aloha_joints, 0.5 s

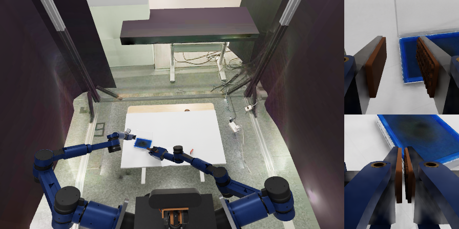R joints 152 -127 -5 -157 -10 60, 518 172 34, 51 68 -52, 80 -60 0, 2. L joints 25 43 -91 -51 37 -59, 592 287 128, 47 -18 -86, -35 -94 0, 27. Camera -137 10 1434, 57 -2 -82, -4 -100 0
[0.431, 0.753, -1.596, -0.894, 0.643, -1.034, 0.36, 2.653, -2.217, -0.086, -2.748, -0.173, 1.040, 0.03]

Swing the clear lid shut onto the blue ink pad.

[0.405, 0.832, -1.515, -0.888, 0.652, -1.067, 0.38, 2.650, -2.209, -0.085, -2.744, -0.176, 1.035, 0.05]
